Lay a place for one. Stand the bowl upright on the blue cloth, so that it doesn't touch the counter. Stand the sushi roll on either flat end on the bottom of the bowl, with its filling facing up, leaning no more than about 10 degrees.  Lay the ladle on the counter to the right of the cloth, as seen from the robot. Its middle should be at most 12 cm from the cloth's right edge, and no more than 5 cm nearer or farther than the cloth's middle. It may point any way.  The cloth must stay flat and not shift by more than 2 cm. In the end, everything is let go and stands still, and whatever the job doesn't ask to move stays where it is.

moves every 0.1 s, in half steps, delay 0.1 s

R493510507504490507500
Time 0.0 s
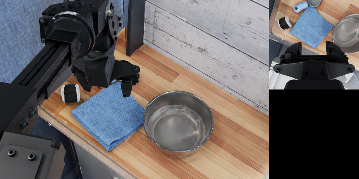C557 R488622335505600505597496478049

R484518513511478512500
R485518515513474516500
R490514510513472516500
R494512509515472515500
R494512509515474515500
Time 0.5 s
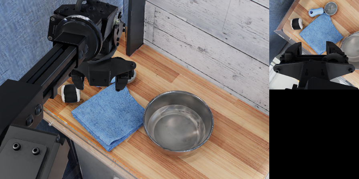C557 R483624339488598515599511505049

R495512507513474516500
R495514507513472516500
R494510509514474518500
R494508511514474518500
R494508511513472516500
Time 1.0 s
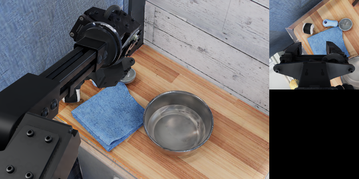C557 R481626342468592523591523535049

R494512509511472516500
R494512509514472518500
R494512509514472518500
R496512509513472516500
R494512509513472516500
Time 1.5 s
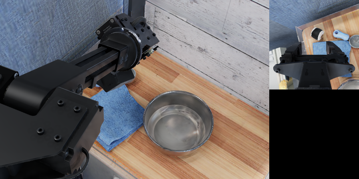C557 R478629343447582521572531562049

R494512509511472516500
R494512509511472516500
R494512509514472518500
R494512509514472518500
R494514509511472516500
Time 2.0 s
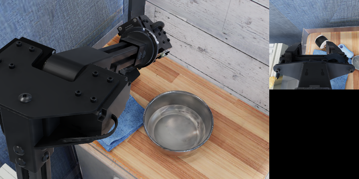C557 R476631345430570514547531583049

R494514509511472516500
R495510507508484509500
R495510505505488505500
R491506506507484507500
R485506507508480509500
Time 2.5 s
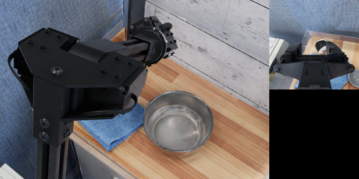C557 R475633346422562506529527592049

R487508505505484507500
R491504504503492504500
R494500503
R496498503
hold
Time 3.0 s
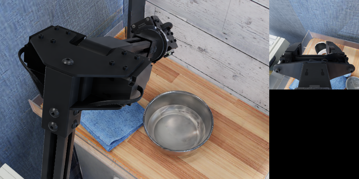C557 R474633347419559502522526594049

hold
hold
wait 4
R496506501505486507500
R493510504511474514500
R493514505511468516500
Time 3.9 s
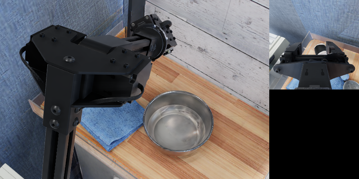C557 R473634347417555498511522597049

R493518504509468515500
R489526504509472513500
R485532507507474513500
R484536503501486506500
R487538498
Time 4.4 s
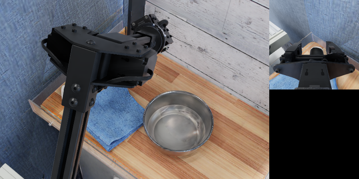C557 R470639349413545483488513598049

R491530496498500500500
R493528495
R495524497
R496516499
R496514499
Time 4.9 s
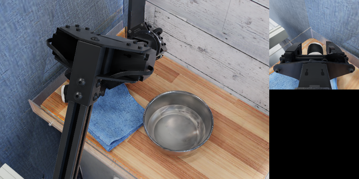C557 R469644349413546483487513598049

R496516499
R496518499
R498518498
R498512498498502500463
R498504498500502500463
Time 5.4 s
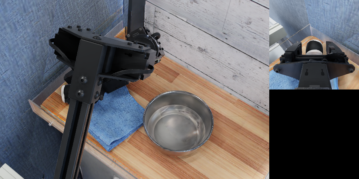C557 R468647349413546483487513598036

R500502498500502498476
R500502500500502498488
R500502500500502498488
R500502500500502498488
hold
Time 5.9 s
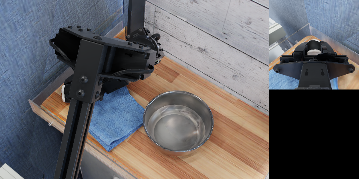C557 R468647349413546484488512599025

hold
hold
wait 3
R507482496
R515462495498500498490
R529462490502500489490
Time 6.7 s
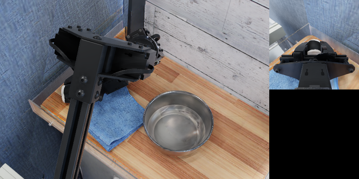C557 R468646349413546484489513598025

R537466491507498482490
R544470487509496474490
R546472485512494467490
R548474484513494463490
R546474485513496463490
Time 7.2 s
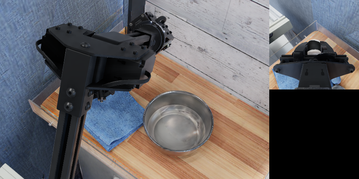C557 R477639346427566483486509599025

R548476484513494463490
R548476484513494463490
R548478486513494463490
R548478484513494465490
R548480484513494465490
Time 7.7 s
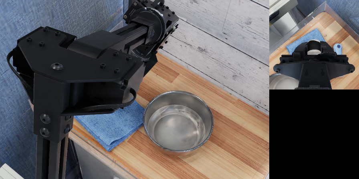C557 R487635342452587487481504598025

R547482481513494463490
R548482483513494463490
R548482483513494463490
R549486482511494463490
R549486480511494463490
